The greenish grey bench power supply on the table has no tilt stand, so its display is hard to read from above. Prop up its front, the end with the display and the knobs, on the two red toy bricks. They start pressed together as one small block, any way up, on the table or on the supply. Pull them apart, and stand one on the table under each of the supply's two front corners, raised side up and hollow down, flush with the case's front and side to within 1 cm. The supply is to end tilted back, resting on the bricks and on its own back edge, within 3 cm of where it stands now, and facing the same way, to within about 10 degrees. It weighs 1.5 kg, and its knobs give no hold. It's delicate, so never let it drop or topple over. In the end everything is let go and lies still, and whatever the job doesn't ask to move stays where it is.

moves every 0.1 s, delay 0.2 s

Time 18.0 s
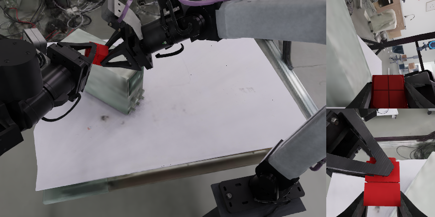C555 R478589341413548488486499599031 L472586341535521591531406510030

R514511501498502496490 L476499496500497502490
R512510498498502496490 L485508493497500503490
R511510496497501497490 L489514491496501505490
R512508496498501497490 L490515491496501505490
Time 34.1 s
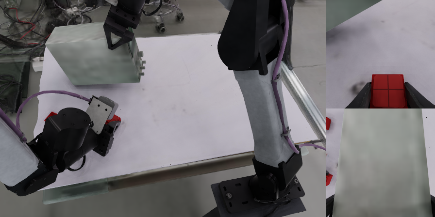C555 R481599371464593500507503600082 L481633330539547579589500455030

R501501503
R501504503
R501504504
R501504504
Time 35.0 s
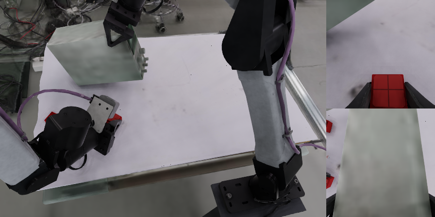C555 R480597371462592501508502600082 L483632331540546579589499455030

R501503503 L519516536497501504490
R501503502 L519518533497501504490
R501503502 L518519531497502505490
R501503502 L514520525496502505490
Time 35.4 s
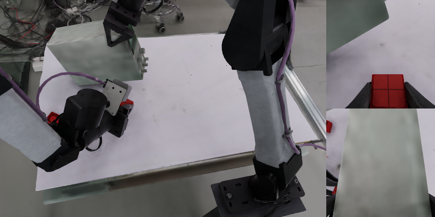C555 R480597371462592501508502600082 L490630344540544580590497456030

R501504502 L511520522496502505490
R501504502 L507521516497501505490
R501504501 L505523511497501505490
R501504500 L502523505497501504490
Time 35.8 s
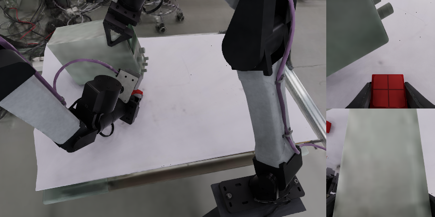C555 R480597372462593502508501600082 L495632353541544580590498456030

R501505500 L500521503498501504490
R501505500 L499517502499501503490
R501505500 L499514502
R501506499 L500511503
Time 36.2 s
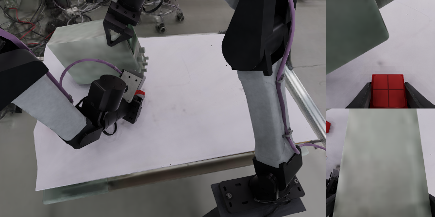C555 R480597372462593503508501600082 L496635354540547579590498456030

R501506499 L500508503
R501506499 L500507503
R501506498 L500507503
R502506497 L500507503
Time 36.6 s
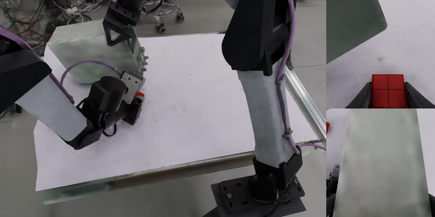C555 R480597372462592504508500600082 L496637354540548578590499456030

R502506497 L500506503
R503505497498500498490 L501503502500500501514
R503505497498499498490 L501499502501500500513
R503505497498499498490 L501499501500500500510
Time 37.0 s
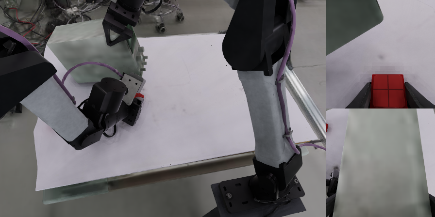C555 R480598373461592504508499600082 L496639355539548578589500455031

R503505497498499498490
R502505496498500498490
R502505496498500498490 L499502499
R502505497498500498490 L497500496
R503505498 L495499492
R503506497 L490495482
R502506497 L485490474
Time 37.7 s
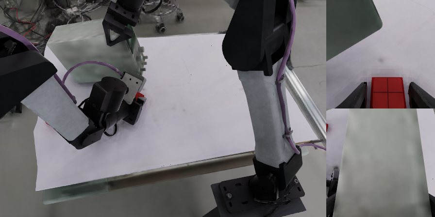C555 R480598373461592504508499600082 L496638355540548579589500455042

R502506497 L481477468
R503506498 L480469466
R503506498 L480456471502500498500
R503505498 L478449476
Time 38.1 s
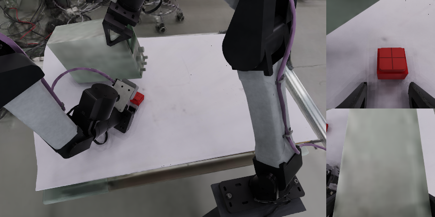C555 R480598373461592504508499600082 L490638347539551577589501455042

R502505497 L474454482500501508520
R502505497 L470465484497503518520
R502505498 L465488484492506534511
R503505498 L463505482488509546500
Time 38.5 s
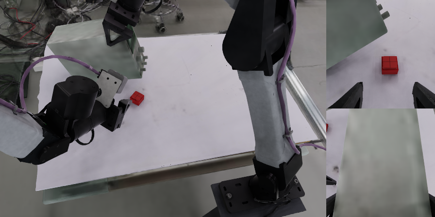C555 R480598373461592504509499600082 L485620341540546579589502454056

R503505498 L461515480485513554500
R502505498 L456518477483516558500
R502505498 L452518475481519559500
R502505498 L450514474480521558500
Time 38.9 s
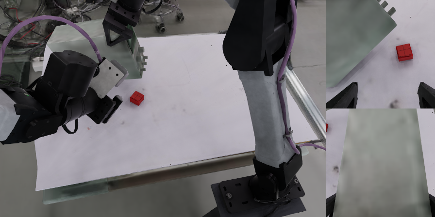C555 R480598373461592504509499600082 L479615340528562573578530445061

R502504498 L450512474478524557500
R502504498 L450513473476526557500
R502504499 L449514472472528556500
R501504499 L449510471471529554500
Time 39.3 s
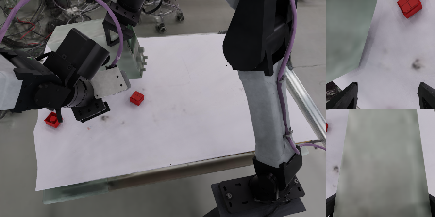C555 R480598373461592504509499600082 L471615338505580560543553427061

R501503499 L449505472468531551500
R501504499 L449502472467532549500
R501503500 L453500474468529543500
R501503500 L458498475470526538500
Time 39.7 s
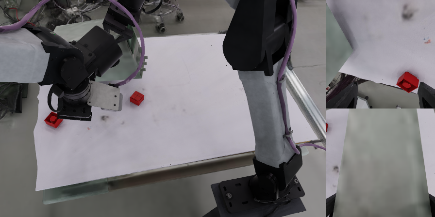C555 R480598373461592504509499600082 L462619335479588542496543410061

R501503499 L466496478477519528500
R501503499 L473494481483513520500
R501503499 L479493485489507514500
R501503500 L484493488492504510500
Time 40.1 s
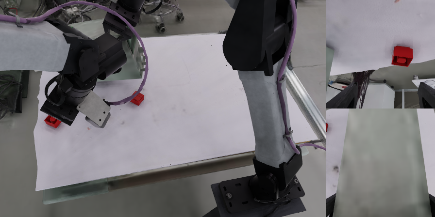C555 R480598373462592504509499600082 L455620332461587530466516408061

R501503500 L487494489494502508500
R501503500 L487495489495501507500
R501503499 L487496489495500507500
R500502499 L489496490495500506500
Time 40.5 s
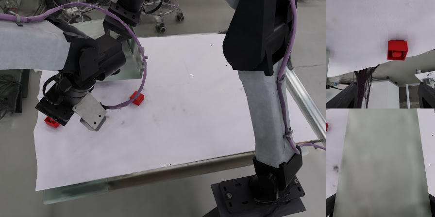C555 R480598373462592504509499600082 L454620331459587528461511409061

R500502499 L492497492496500504500
R500502500 L495498495498500503500
L498499497
L499499499
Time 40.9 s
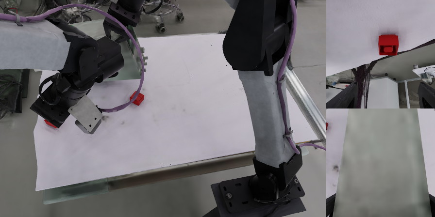C555 R480598373462592504509499600082 L451619329455585525460506409061

hold
R498500500
R497499500
R496498500
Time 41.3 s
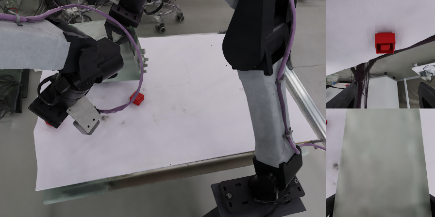C555 R481599373464593503509500600082 L450619329453585525460504409061

R495497501
R495497501
R496498500
R496498500
R496498500
R496498500
R497498500
R497498500
R497498500
R497498500
R497498500
R497498500 L499506501
R497498500 L498511501500499499500
R497498500 L494523502
R498497500 L491533503499498500500
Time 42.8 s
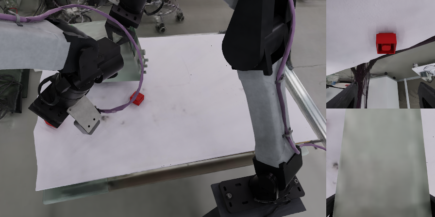C555 R482599373464593503509500600082 L451619329454585525460505409061

R498497500 L490540505
R498497500 L490542507499498500500
R498497500 L492536507
R499497500 L492529507
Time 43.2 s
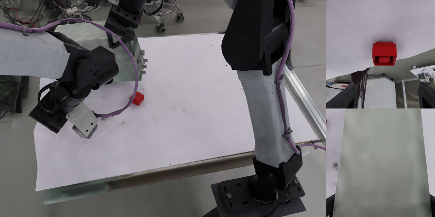C555 R481600373464593503509501600082 L448627329453585524462505407061

R499497500 L495521506
R499497500 L496517505
R499497500 L497513503
R499497500 L497511500
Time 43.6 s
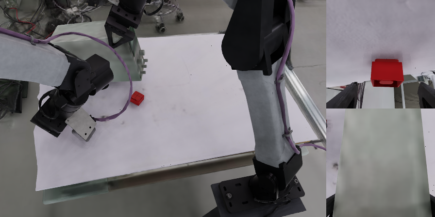C555 R481600373464593503509501600082 L445634331454585524464507407061

R499497500 L497509498497501502500
R499497500 L496508497497501502500
R499497500 L496508497497501502500
R499497500 L497507498497501502500
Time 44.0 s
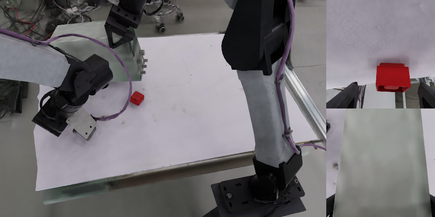C555 R481600373464593503509501600082 L445636332454585525464508407061

R499497500 L497506497497501502500
R499498500 L497504498
R499498500 L498501499500500501460
R499498500 L499500500500500500460
